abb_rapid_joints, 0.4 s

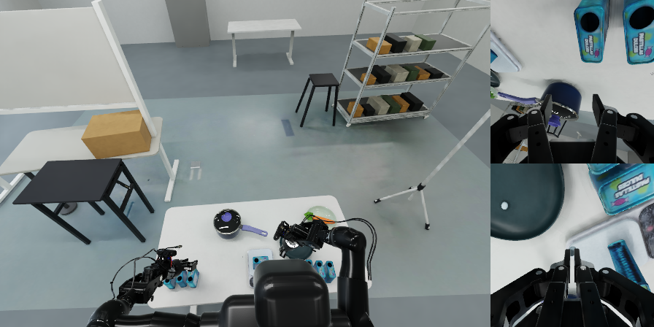R joints 101 -17 -37 82 -73 33 8, 378 -114 122, 12 21 -97, -87 50 0, 7. L joints -99 86 50 -102 78 -14 -17, 316 357 177, 48 -38 -79, 29 92 -27, 56. Camera -77 63 1296, 69 0 -73, -3 -100 -3
T_ROB_R: MoveAbsJ [100.6,-16.6,-37.5,82.0,-73.4,33.0,8.2], vmax, fine, tool0;
T_ROB_R: g_MoveTo 7.1;
T_ROB_L: MoveAbsJ [-98.8,86.2,49.8,-102.4,78.5,-14.0,-17.2], vmax, fine, tool0;
T_ROB_L: g_MoveTo 55.6;

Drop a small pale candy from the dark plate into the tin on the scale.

T_ROB_R: MoveAbsJ [106.1,-10.3,-31.8,87.3,-78.8,33.0,11.9], vmax, fine, tool0;
T_ROB_R: g_MoveTo 0.0;
T_ROB_L: g_MoveTo 56.2;
